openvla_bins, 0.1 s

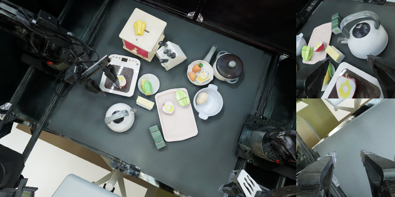R 245 311 509, -49 44 75, -53 -84 14, 41. L -145 -34 613, 56 76 32, -81 43 41, 66. Camera 721, 0 -16 -99

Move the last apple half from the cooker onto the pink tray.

128 128 128 128 128 128 160 129 125 127 141 135 124 254
